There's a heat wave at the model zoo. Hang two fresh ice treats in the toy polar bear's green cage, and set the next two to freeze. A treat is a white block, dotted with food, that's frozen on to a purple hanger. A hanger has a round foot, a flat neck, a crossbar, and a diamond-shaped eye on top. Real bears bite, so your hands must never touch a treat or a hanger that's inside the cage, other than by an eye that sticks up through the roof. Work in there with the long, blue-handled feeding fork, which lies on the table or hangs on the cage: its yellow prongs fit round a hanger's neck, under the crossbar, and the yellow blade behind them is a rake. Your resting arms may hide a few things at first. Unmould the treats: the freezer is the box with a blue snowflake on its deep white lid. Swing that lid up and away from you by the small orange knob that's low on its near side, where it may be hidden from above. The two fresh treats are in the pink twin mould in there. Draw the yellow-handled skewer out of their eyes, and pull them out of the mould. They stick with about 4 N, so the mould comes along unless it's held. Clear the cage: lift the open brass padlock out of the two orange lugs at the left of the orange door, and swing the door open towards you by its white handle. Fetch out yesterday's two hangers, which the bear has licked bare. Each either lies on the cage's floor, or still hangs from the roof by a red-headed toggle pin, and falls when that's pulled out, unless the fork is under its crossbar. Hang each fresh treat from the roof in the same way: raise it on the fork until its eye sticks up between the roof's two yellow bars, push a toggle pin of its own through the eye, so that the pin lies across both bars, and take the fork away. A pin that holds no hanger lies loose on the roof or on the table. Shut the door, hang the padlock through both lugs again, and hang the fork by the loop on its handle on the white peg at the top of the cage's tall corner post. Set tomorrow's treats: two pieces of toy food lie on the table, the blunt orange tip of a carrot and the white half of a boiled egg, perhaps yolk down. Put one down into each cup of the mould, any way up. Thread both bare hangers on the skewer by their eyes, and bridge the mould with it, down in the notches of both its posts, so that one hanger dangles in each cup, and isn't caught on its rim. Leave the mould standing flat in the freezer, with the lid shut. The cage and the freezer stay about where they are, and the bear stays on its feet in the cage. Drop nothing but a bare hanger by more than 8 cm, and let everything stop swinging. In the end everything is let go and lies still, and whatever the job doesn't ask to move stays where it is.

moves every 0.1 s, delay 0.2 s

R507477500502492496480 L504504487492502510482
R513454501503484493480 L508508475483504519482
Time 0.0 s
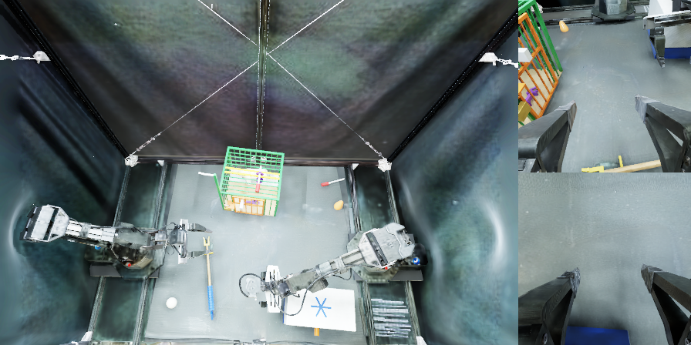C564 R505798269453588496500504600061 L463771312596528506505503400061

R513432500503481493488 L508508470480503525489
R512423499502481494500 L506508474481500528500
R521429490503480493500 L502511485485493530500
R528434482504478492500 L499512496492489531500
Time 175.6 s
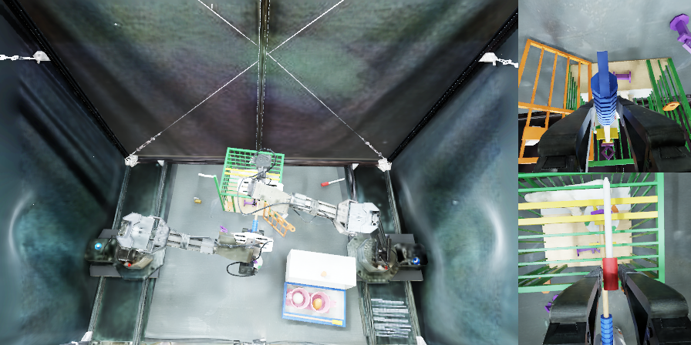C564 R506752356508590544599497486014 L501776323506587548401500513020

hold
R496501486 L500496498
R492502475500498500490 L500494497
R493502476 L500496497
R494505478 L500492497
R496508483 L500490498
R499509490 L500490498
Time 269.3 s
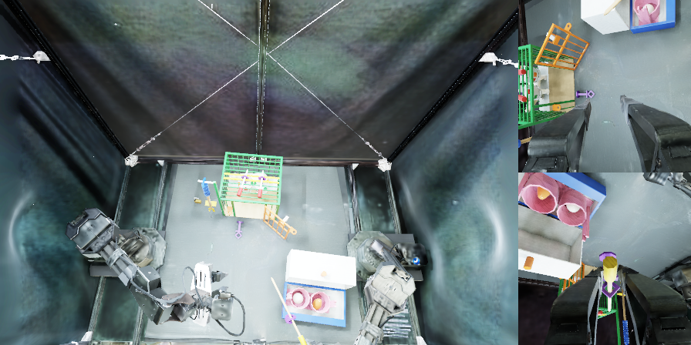C564 R536741233481591536411499455013 L481726275556577532493543410030

L497507532507506510500
L501510535508508512500
L502510534507507511500
L504510536507507511500
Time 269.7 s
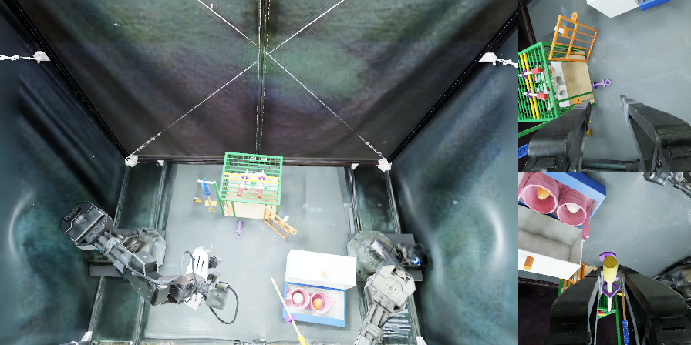C564 R536741233481591536411499455013 L477724286551579533477550416030

L505511536507509512500
L506511535507507511500
L507512537507507512500
L507514538507509513500
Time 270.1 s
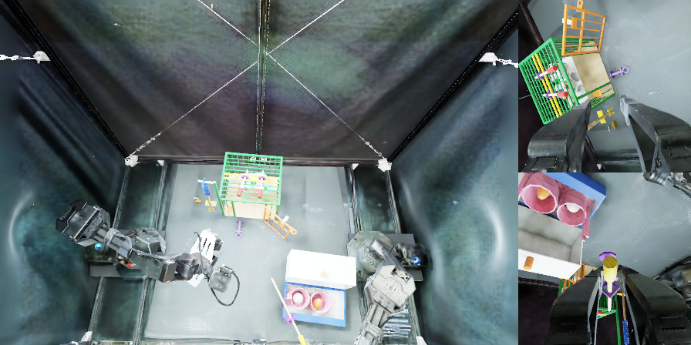C564 R536741233481591536411499455013 L477724299546582534462553424030

L507513533506508512500
L507520532506509512500
L507527532506511514500
L506525522504507511500
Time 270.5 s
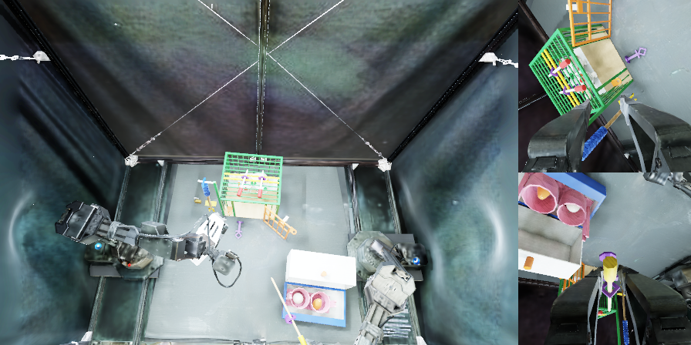C564 R536741233481591536411499455013 L478725312541584537447554435030

L506533517504507512500
L507543513505510514500
L506541511504508513500
L505543510503507512500
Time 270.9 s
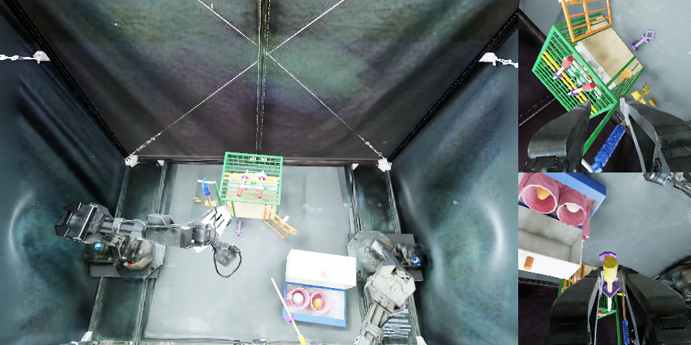C564 R536741233481591536411499455013 L479730319536585538434552446030

L505549507504509514500
L505548506504509513500
L504550507503509513500
L504552508504510514500
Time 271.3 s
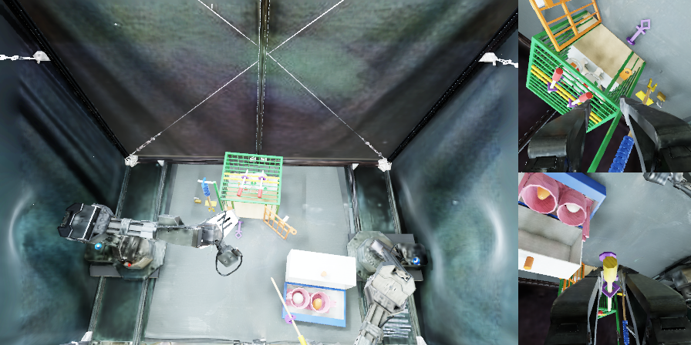C564 R536741233481591536411499455013 L481741322531587538422546458030

L503549508503509514500
L502550507503509514500
L501553508503510514500
L501549508503509513500
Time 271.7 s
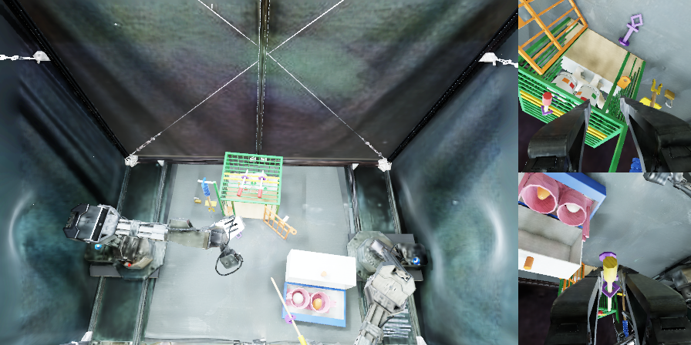C564 R536741233481591536411499455013 L483754324525589539412538471030

L500550508503509513500
L500552508502510514500
L500549508502509514500
L499549509502509514500
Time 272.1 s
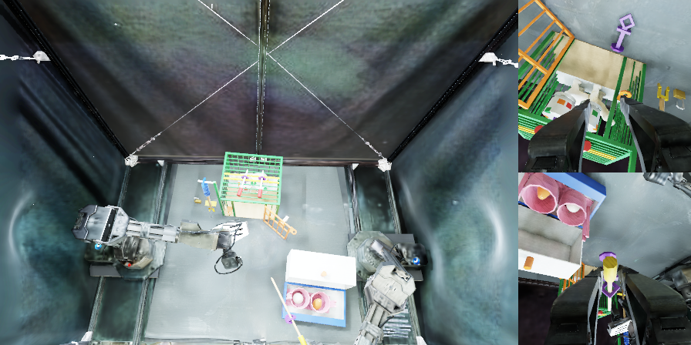C564 R536741233481591536411499455013 L484767326520590540405528485030

L498549508502509514500
L497547508501508513500
L496535506501505510500
L495531506501504509500
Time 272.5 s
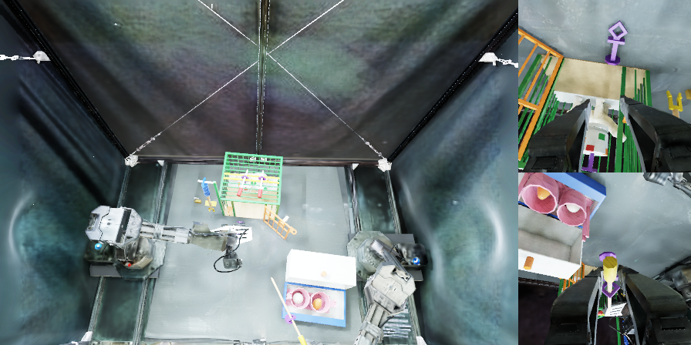C564 R536741233481591536411499455013 L486780327514591540401516499030

L495530505501504509500
L495530505500503509500
L494528506500502508500
L494525505500502507500
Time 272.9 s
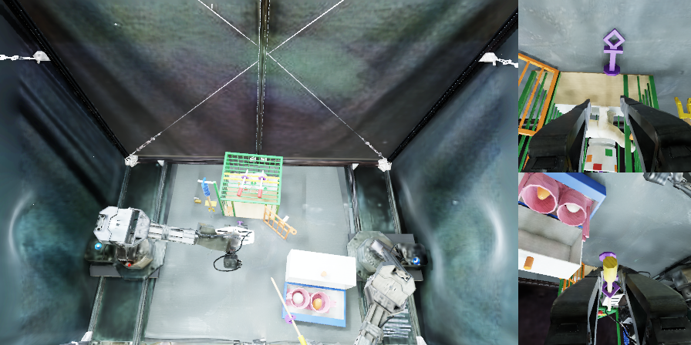C564 R536741233481591536411499455013 L486787328511591541401510506030

L493523504500502507500
L493522504500501507500
L493522504500501507500
L493521505500501506500
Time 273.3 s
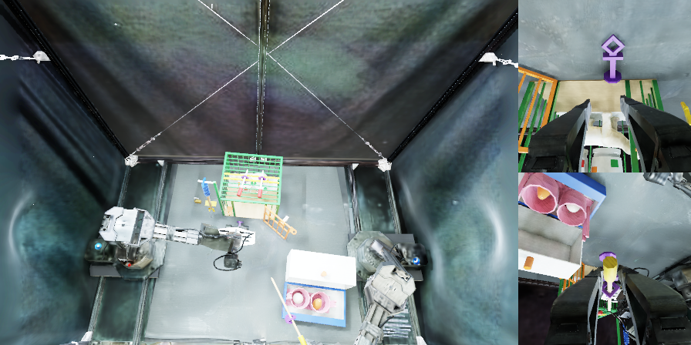C564 R536741233481591536411499455013 L487791329510591541401506510030

L494518504500501506500
L493516504500500505500
L493514503500499505500
L493513503500499504500
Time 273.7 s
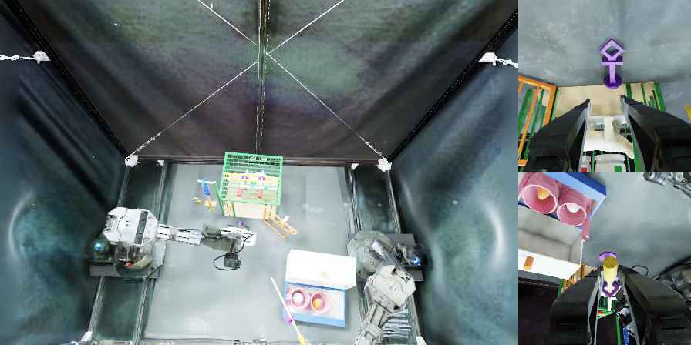C564 R536741233481591536411499455013 L487794329508591541401504512030

L492513503500499504500
L492513503500499504500
L494510502500499504500
L496506501
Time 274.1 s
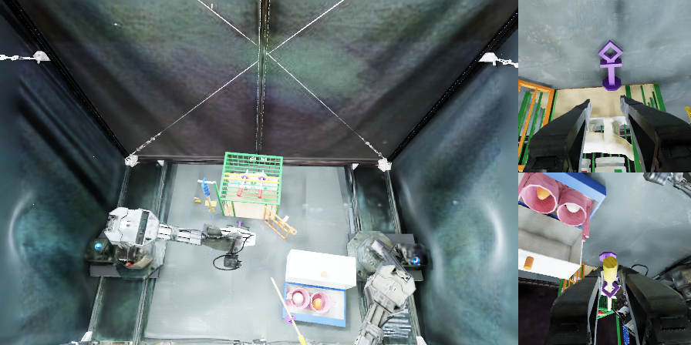C564 R536741233481591536411499455013 L487795330507591541401502513030

L497502501
hold
hold
hold
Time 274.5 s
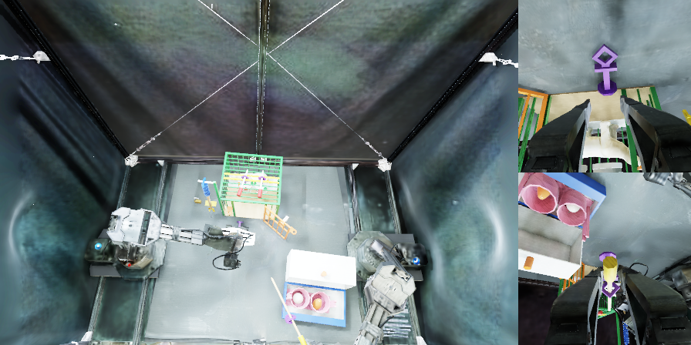C564 R536741233481591536411499455013 L485797330504591541401499512030

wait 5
L500509505500499499500
L499516510
L499517512
L499515510
L500514507
L500513505
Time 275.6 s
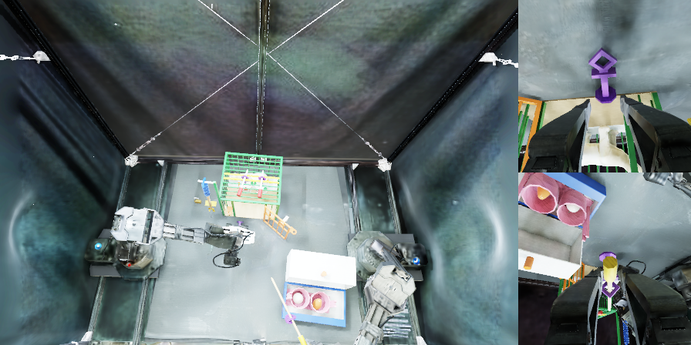C564 R536741233481591536411499455013 L485802333504591541401500512030

L500510504
L500508503
L500508503
L500508503
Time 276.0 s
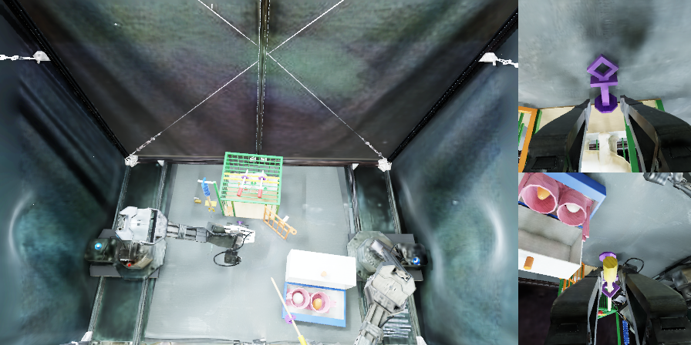C564 R536741233481591536411499455013 L485806335505591541401500512030

L500509503
L501508502
L500505502
L500502501
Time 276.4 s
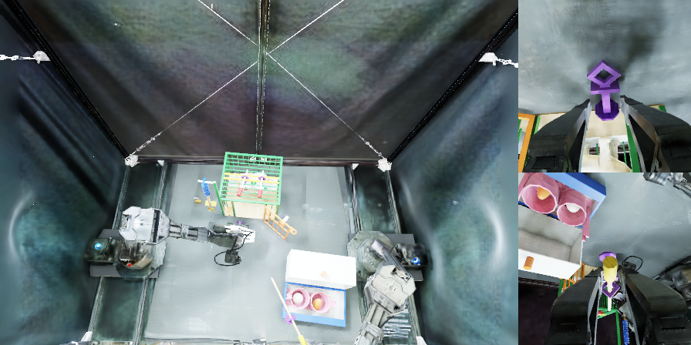C564 R536741233481591536411499455013 L485808335505591541401500512030

hold
hold
L500500501500500499470
L499501500500500499470
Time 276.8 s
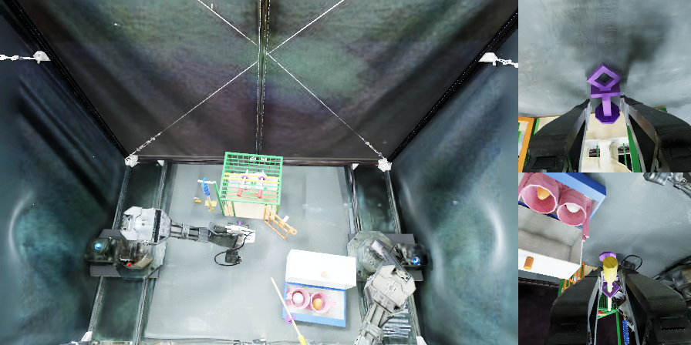C564 R536741233481591536411499455013 L485809336504591541401499512030

L500500500500500500484
L500500500500500500494
L500500500500500500494
L500500501500500500493
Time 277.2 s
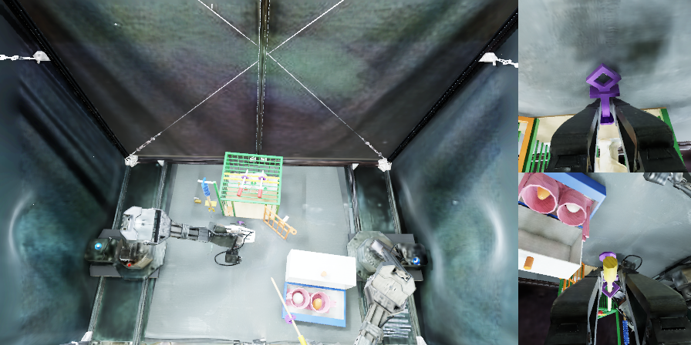C564 R536741233481591536411499455013 L485809336505591541401500512007

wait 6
L500486499
L500472497500501500493
L505466486499503496493
L512466474498505492493
L516472470492503488493
L515476471487501486493
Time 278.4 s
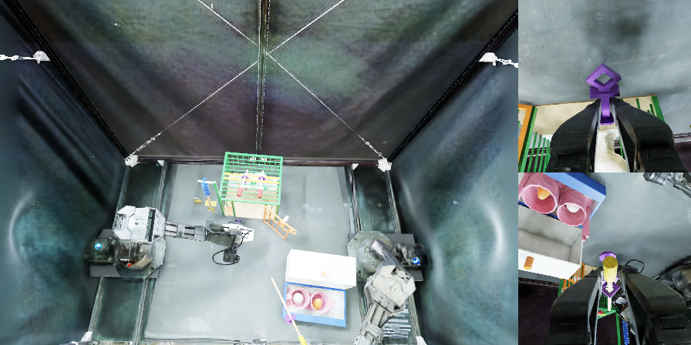C564 R536741233481591536411499455013 L484803335505591541401500512007

L513478476483497486493
L512480479482495486493
L512480480482495486493
L512480479481495487493
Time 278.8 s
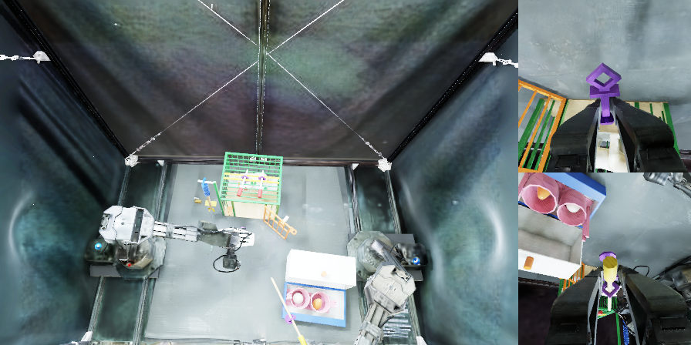C564 R536741233481591536411499455013 L489796325519595526402517511007

L512480479481495487493
L511480478480494488493
L511480478480494488493
L511480479479494489493
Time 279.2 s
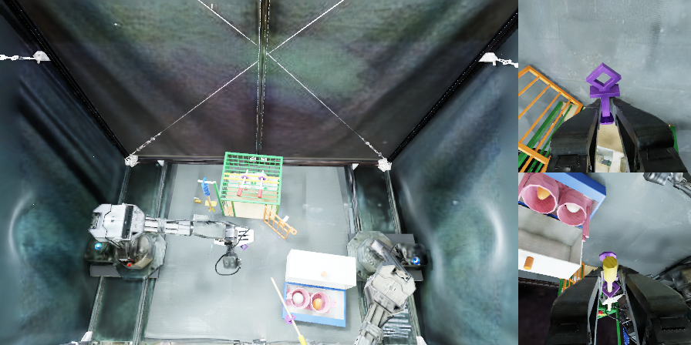C564 R536741233481591536411499455013 L493790319532595506405532500007

L512479478479495490493
L512479479479495490493
L512480479478494491493
L512479479477494491493
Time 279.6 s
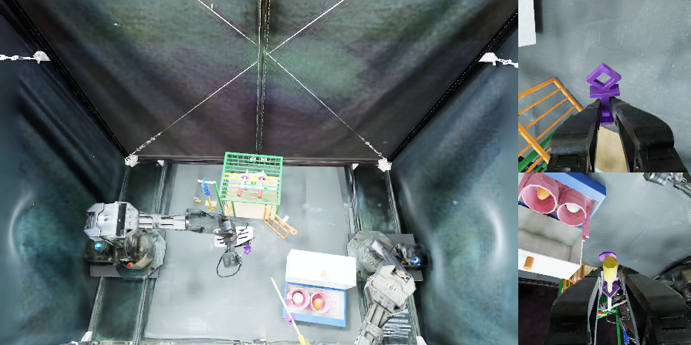C564 R536741233481591536411499455013 L496785312543589486410541486007

L512478479477495492494
L511478478477495493494
L511478478477496494494
L511479478476497495494
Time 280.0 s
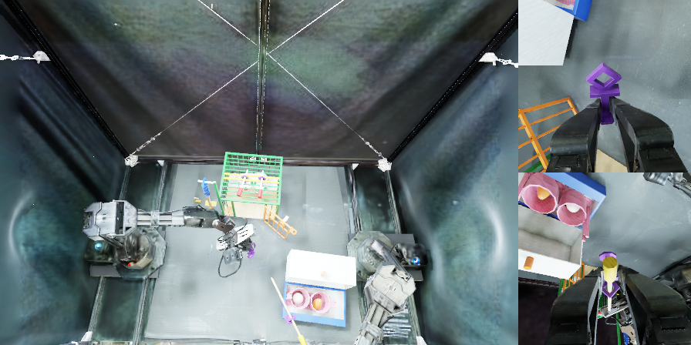C564 R536741233481591536411499455013 L500779305552579467415544471007

L511480478476498495494
L511481479476498496494
L511481478476498497494
L511480478475499497494
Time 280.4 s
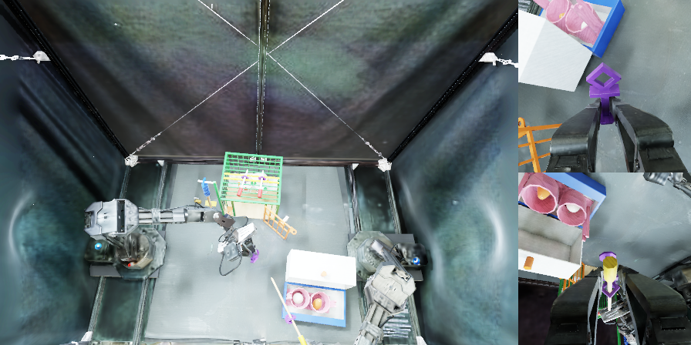C564 R536741233481591536411499455013 L503773298558564449419540457007

L512480479475500497494
L512480480476500497494
L513478480476501497494
L513477480476502497494
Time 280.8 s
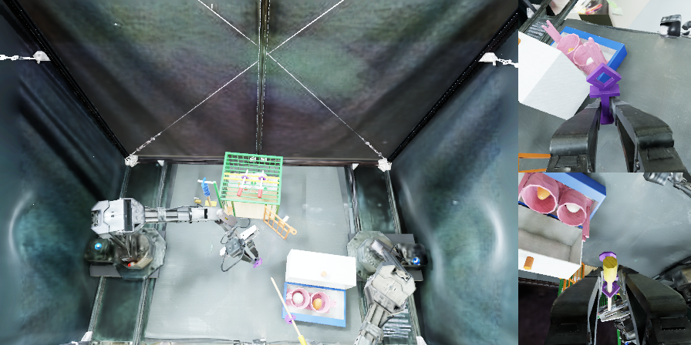C564 R536741233481591536411499455013 L505768291559546434420528447007

L515471482478504498494
L515468484480506500494
L513464490487511504494
L511462496494515507494
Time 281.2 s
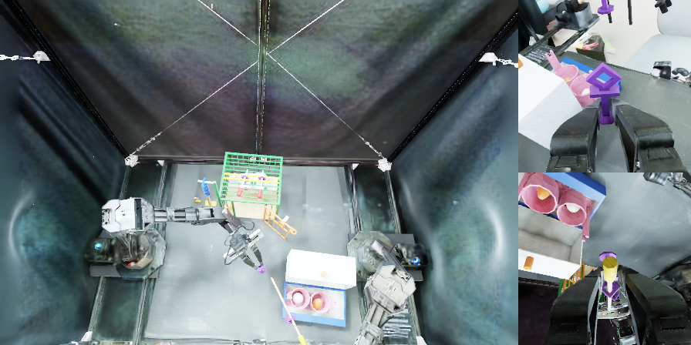C564 R536741233481591536411499455013 L509762285557527423418513444007

L508471500499511504493
L505484501500506500494
L503491499500502498493
L502492498
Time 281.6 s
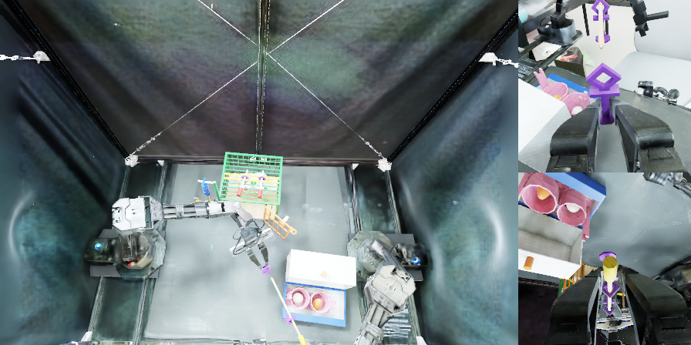C564 R536741233481591536411499455013 L511754284545525414411501454007

L503492498
L503492498
L502492498
L501494498
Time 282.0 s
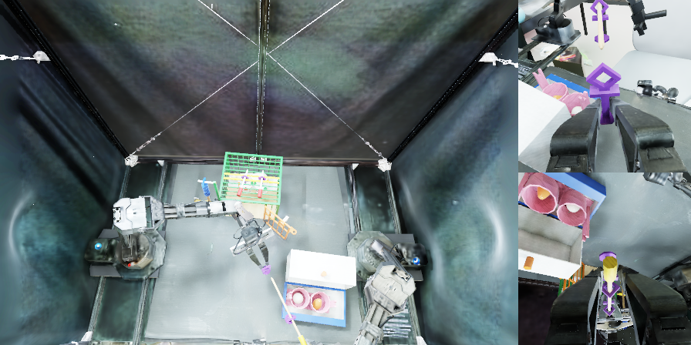C564 R536741233481591536411499455013 L512754284544525414411502455007

L500496498
L500497498
L500498498
L500498498
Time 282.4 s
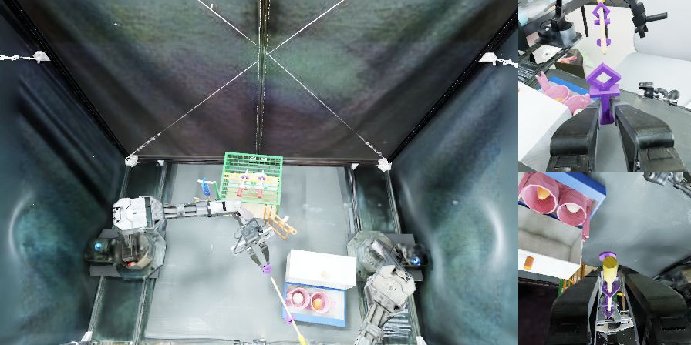C564 R536741233481591536411499455013 L512752284545524414411502455007

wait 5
L500499497500501500493
L500499494
L501498492501502500493
L501499493
L502500493501501501493
L502501495
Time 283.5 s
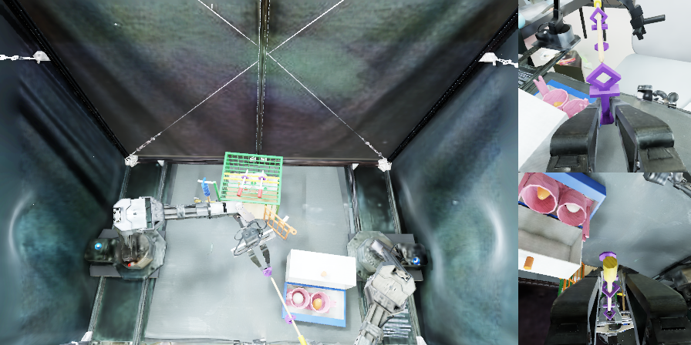C564 R536741233481591536411499455013 L512751282543524413410503456007

L503501494501501501493
L503502494
L504504493
L504505492
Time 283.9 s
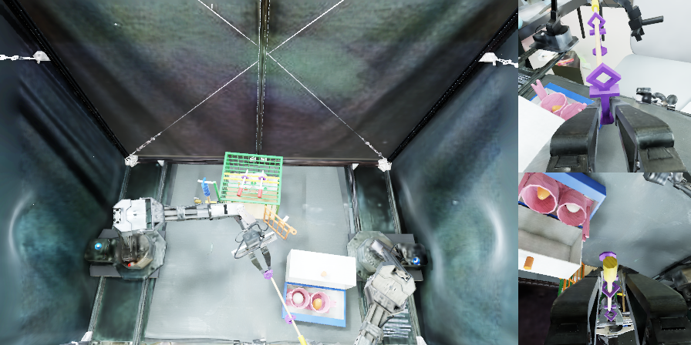C564 R536741233481591536411499455013 L513750279542524413410503457007

L505506492
L505506492
L504506495
L504506495
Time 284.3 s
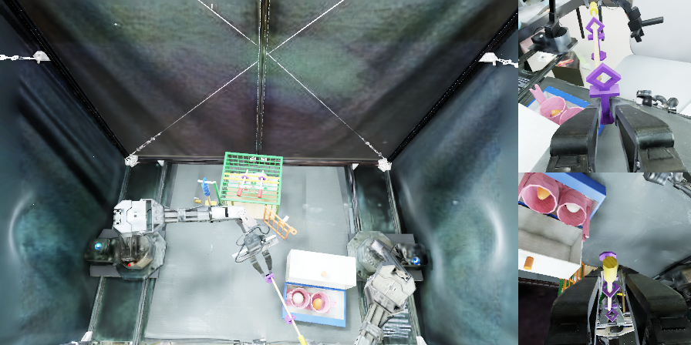C564 R536741233481591536411499455013 L514749277542525413409504458007

L505506493
R499501502 L504506493
R499500502 L504505493
R498501503 L505505492
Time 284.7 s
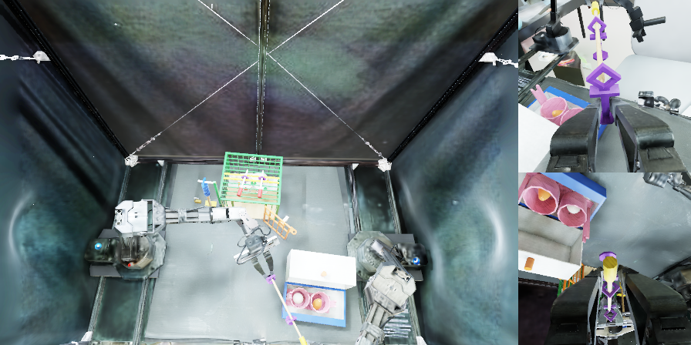C564 R537741232481591536411499454013 L515750276542525413410504457007

R498500503 L504505492
R498500503 L502505492
R498500503 L501505491
R498500503 L501505491
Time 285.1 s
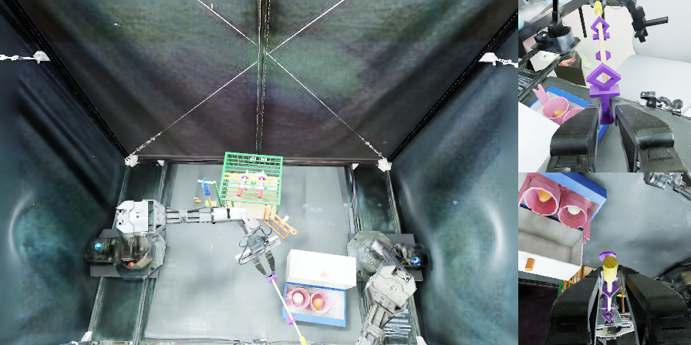C564 R537741232481591536411499454013 L516750276543525413410504456007

R498500503 L501504491
R498499503 L500504491
R498499502 L500504491
R498498502 L500504491
R498498502 L500504491
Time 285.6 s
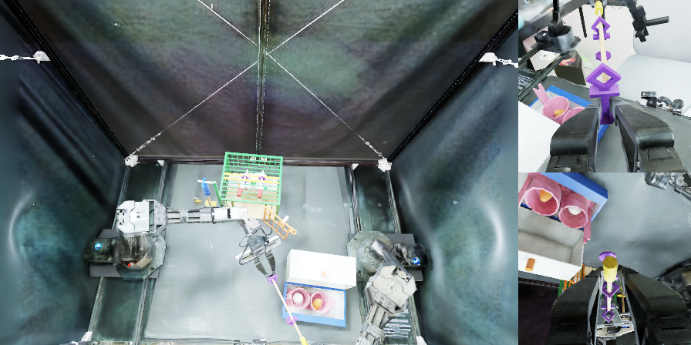C564 R537742232481591536411500454013 L517750276543525413410503456007

R497498503 L499503491
R497498503 L499502491
R497498503 L499502492
R497498503 L499502492
R497498503 L499502492
R497498503 L499502492
R497498503 L499502492
R497498503 L499502492
R497498503 L498501492
R497498503 L498501492
R497498503 L497501498
R497498503 L496501503500501500493
R497498503 L496502506
R497498503 L495502508
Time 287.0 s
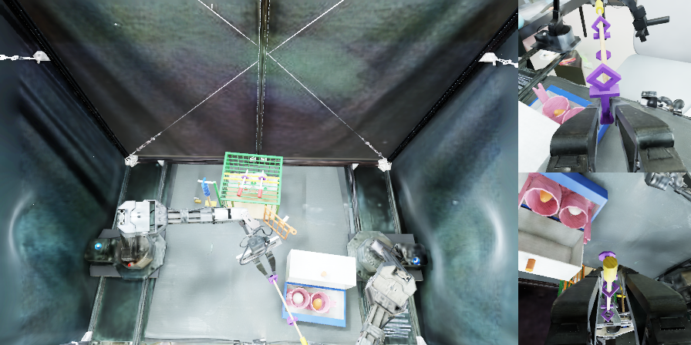C564 R537742232481591536411500454013 L517750276543525413410503456007

R498498502 L494502510
L493504512
L494504509
R502499498 L493504509
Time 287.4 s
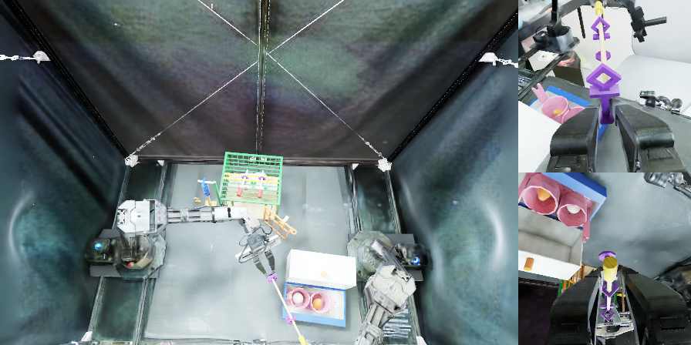C564 R536742233481591536411500454013 L516750277542525413410503457007

R503499497 L491504509
R502499497 L491504509
R503500496 L494502510
R505500494 L495500510
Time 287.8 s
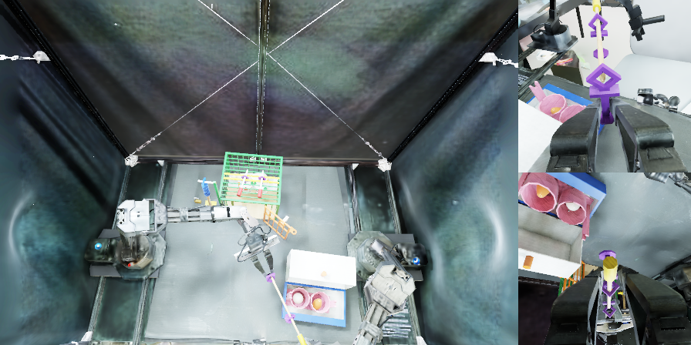C564 R535741234481591537411499455013 L515752277541525412409502458007

R505501494 L496500509
R505501495 L496499509
R503501496 L496499509
R502502497 L498500510
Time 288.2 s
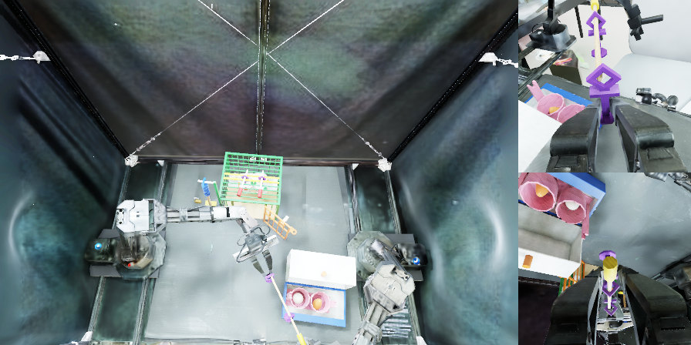C564 R535741234481591537411499455013 L514752277541525412409502458007

R501501499 L499501508
L500502505
L500501502
hold
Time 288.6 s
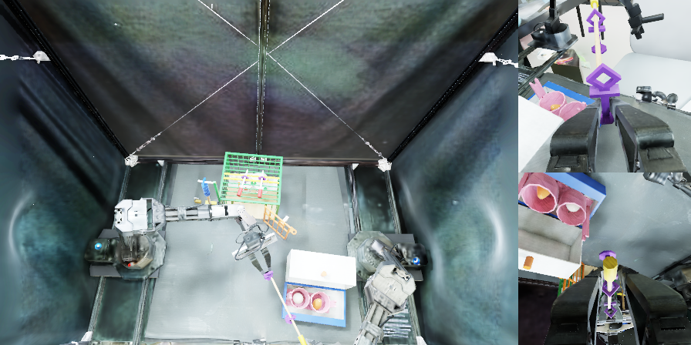C564 R536741233481591536411499454013 L513752279542525413410503457007

hold
L501501497499501500494
L502500496
L504500494497501500494
L505501493497501500494
L506503492497501500493
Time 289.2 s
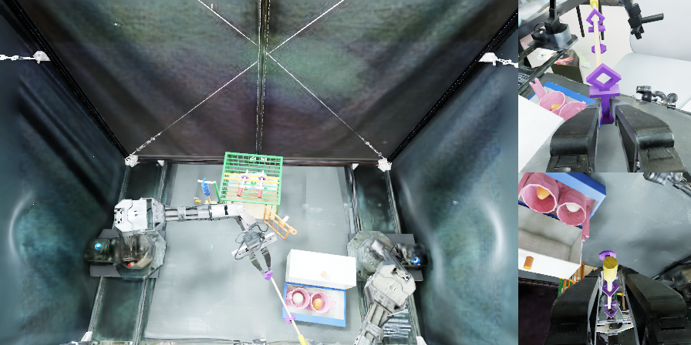C564 R536741233481591536411499455013 L513751279542525413410503457007

L507502493497501499494
L506501494
L504501495
L504500496
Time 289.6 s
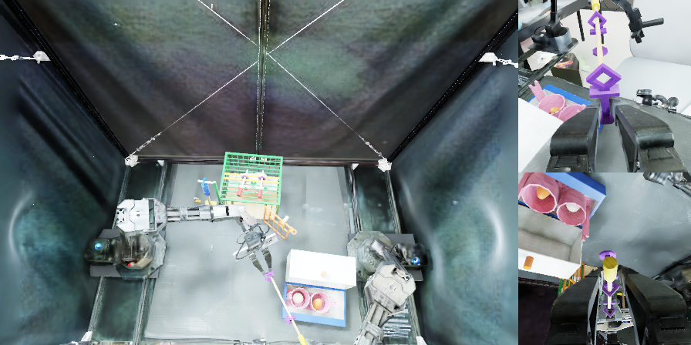C564 R536741233481591536411499455013 L514752279542522412410502457007

L503501496
L503501496
L502500497
L502500498
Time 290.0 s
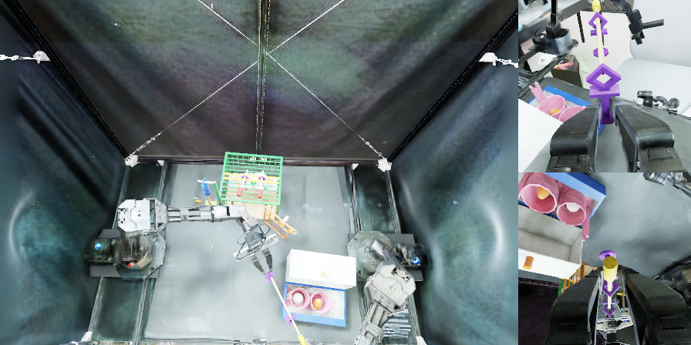C564 R536741233481591536411499455013 L514752278542521412410502457007

hold
hold
hold
hold
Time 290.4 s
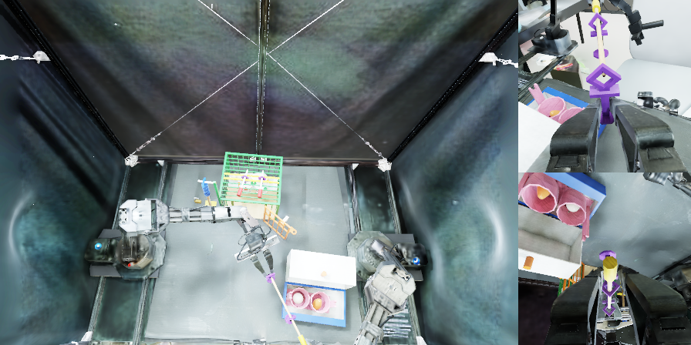C564 R536741233481591536411499455013 L515752277542521411409502458007

L501500496
L501500493
L502500494
L502500494
L503500495
L504500494
L504500493
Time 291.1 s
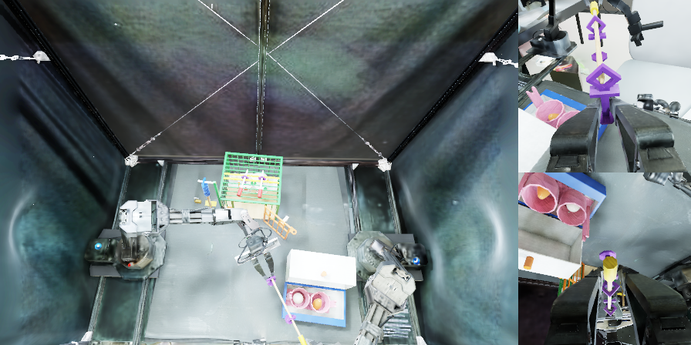C564 R536741233481591536411499455013 L515752275541521411409502458007

L504501494
L504500496
L503500498
L502500500
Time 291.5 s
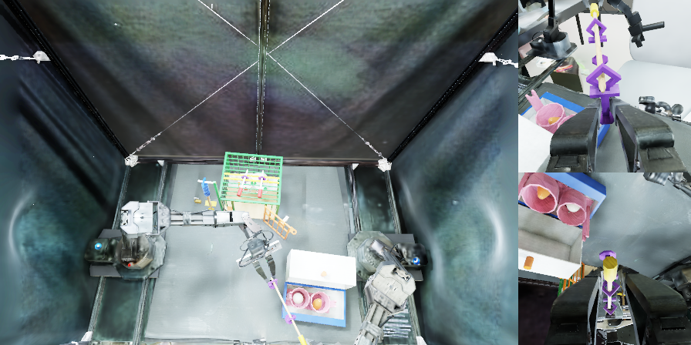C564 R536741233481591536411499455013 L517752273541521411409503458008

hold
hold
hold
L502500493
L504500487
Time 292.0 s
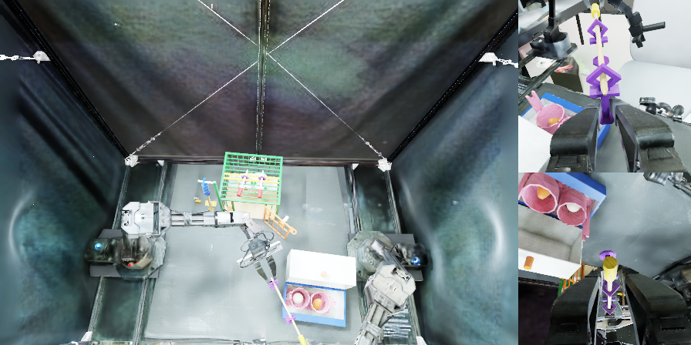C564 R536741233481591536411499455013 L517752272541521411409503458008

L504500484499500501493
L503500485
L504500490
L502499492
